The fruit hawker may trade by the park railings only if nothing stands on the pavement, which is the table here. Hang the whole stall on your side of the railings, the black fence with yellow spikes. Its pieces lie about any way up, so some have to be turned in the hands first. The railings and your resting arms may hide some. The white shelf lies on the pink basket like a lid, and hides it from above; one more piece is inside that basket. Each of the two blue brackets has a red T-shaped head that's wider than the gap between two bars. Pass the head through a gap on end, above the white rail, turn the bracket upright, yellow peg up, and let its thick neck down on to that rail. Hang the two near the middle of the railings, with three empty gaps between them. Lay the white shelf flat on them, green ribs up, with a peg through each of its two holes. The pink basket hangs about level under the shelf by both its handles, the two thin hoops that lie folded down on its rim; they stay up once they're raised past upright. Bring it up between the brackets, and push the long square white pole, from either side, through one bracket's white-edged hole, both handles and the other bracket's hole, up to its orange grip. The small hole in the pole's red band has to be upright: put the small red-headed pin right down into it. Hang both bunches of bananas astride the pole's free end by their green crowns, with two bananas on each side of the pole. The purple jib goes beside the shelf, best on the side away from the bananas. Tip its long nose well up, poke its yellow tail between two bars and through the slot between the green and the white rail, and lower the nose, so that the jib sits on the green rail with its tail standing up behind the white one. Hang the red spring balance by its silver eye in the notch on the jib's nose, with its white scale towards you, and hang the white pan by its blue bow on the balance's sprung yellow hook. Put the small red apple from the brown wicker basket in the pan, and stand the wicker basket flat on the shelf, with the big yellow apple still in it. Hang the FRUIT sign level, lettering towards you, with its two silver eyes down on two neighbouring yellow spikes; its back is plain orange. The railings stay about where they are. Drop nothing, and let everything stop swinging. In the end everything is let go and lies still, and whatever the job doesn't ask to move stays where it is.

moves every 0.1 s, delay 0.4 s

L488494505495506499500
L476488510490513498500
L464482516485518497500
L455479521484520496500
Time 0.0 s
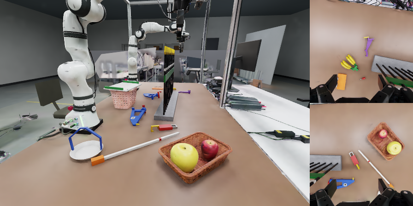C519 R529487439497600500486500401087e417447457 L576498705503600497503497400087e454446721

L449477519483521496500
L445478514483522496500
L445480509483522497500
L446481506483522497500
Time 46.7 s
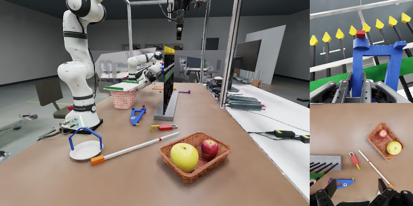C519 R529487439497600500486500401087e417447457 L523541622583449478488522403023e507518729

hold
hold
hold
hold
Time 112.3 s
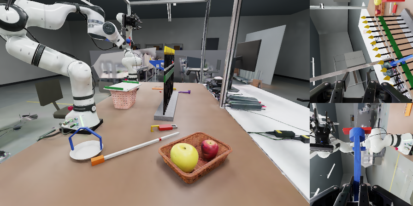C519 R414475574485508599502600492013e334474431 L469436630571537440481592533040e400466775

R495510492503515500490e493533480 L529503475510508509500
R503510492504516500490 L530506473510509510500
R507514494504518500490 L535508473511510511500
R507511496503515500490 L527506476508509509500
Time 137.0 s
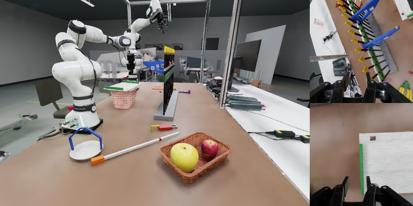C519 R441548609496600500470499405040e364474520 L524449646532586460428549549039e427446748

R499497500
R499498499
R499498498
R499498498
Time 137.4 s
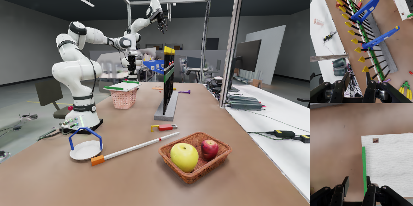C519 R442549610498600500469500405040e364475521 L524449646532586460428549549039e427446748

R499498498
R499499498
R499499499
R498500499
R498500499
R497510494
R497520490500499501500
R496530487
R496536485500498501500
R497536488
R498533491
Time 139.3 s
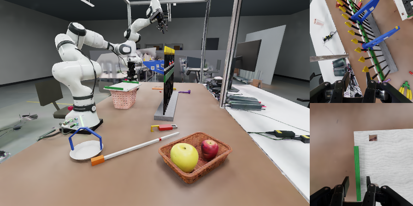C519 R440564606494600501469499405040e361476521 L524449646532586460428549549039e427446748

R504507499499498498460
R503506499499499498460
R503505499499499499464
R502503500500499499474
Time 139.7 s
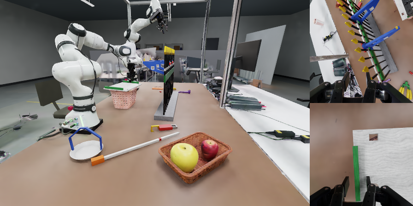C519 R440567606495600501469499405040e361478521 L524449646532586460428549549039e427446748

R501501500500500500484
R501500500500500500489
R501500499500500500489
R501500499500500500489
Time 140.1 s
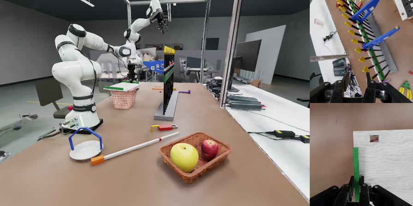C519 R440568606496600500471499404011e360478522 L524449646532586460428549549039e427446748

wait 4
R501493499
R501486499
R501468499
R500451500
R498454500
R493464499
R491476497497500503490
R490483495497500503490
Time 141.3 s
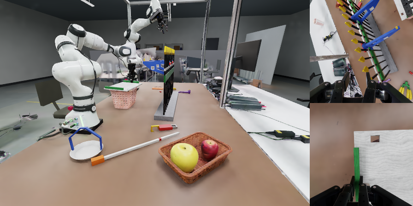C519 R443565606498600502470501405011e360478521 L524449646532586460428549549039e427446748

R490485495496500503490
R491485495497500503490
R492486497497500503490
R494489499
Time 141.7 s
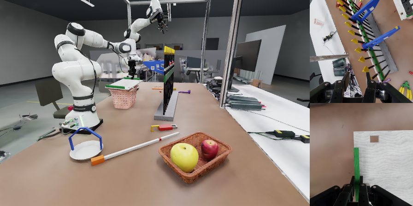C519 R443559607499600503471503404011e360477520 L524449646532586460428549549039e427446748

R496493500
R498498500
hold
R502503500
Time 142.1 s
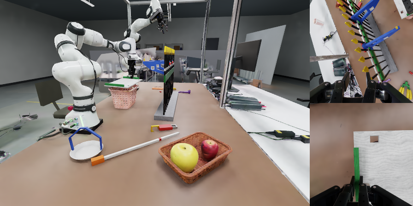C519 R441556605497600500472499404011e361475520 L524449646532586460428549549039e427446748

R502504501
R501504501
R501503501
R501502501
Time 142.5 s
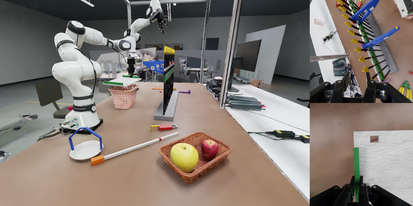C519 R441555605495600500471499404011e362474519 L524449646532586460428549549039e427446748

R501501501
R502501501
R502501501
R499479492501495499490
R495458483501490498490
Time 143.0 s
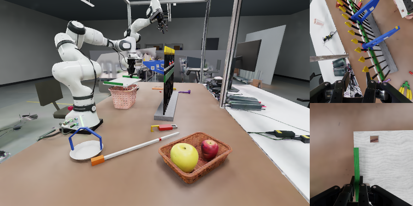C519 R440555605495600500471498404011e361474519 L524449646532586460428549549039e427446748

R490438474501485499490
R483427468501481501490
R478425465501478503490
R478428464501476504490
R477432464501474505490
R477434465501472504490
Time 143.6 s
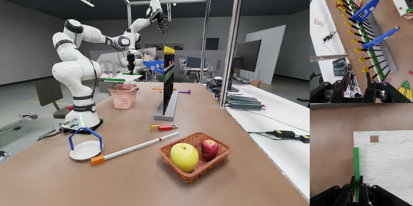C519 R441542601500600498480498402011e360470514 L524449646532586460428549549039e427446748

R477438468501471504490
R478441470501470503490
R479448473501469503490
R481452475501469502490
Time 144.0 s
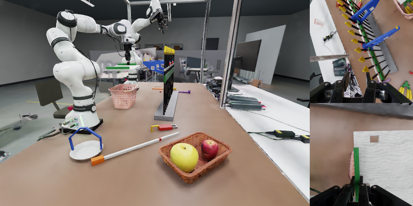C519 R436519591500600498502498400011e358462503 L524449646532586460428549549039e427446748

R482458477501469502490
R484462479500468502490
R485467481500468502490
R487470483500468502490
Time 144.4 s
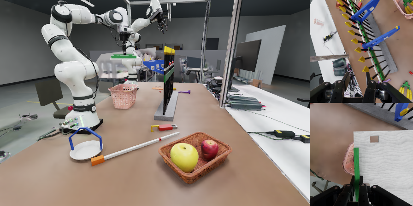C519 R431501582500600498529498404011e358456493 L524449646532586460428549549039e427446748

R489474485500468502490
R491476486501468501490
R493480487501468501490
R494483488501468501490
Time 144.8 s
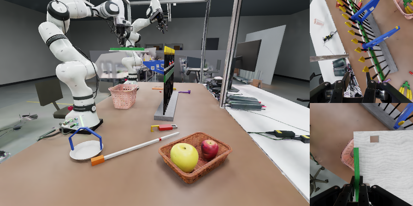C519 R427490576500600498554498416011e359454487 L524449646532586460428549549039e427446748

R496486490500468501490
R497488491500467501490e511491481
R500491493501467501490
R501493493501467501490
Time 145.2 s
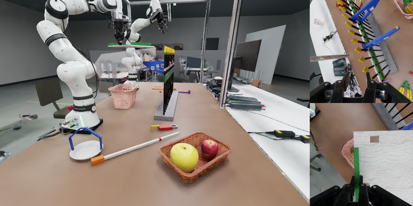C519 R426483571501600498575498434011e360452483 L524449646532586460428549549039e427446748

R504496495501467501490
R506499495501467501490
R508502496501467500490
R510505497501467500490
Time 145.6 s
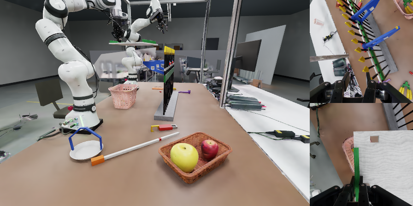C519 R426480569502600498589497455011e361450479 L524449646532586460428549549039e427446748

R513509498501467500490
R515511500502467500490
R519514502503467499490
R522515504503467499490
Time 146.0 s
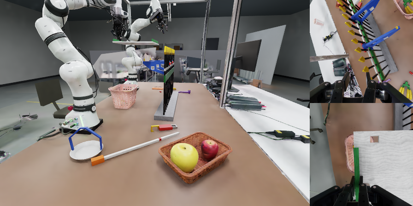C519 R428478565502600498599498485011e364448476 L524449646532586460428549549039e427446748

R525517504503467498490
R527518505504468498490
R529520506504467498490
R531521505504467498490
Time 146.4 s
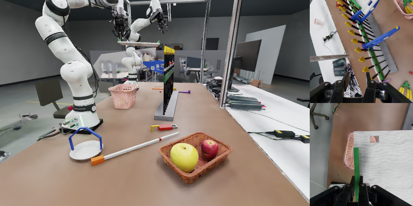C519 R431479563501600497599499510011e366447474 L524449646532586460428549549039e427446748

R534522505504467498490
R537523505504467498490
R541524505504467498490
R543525506504467499490
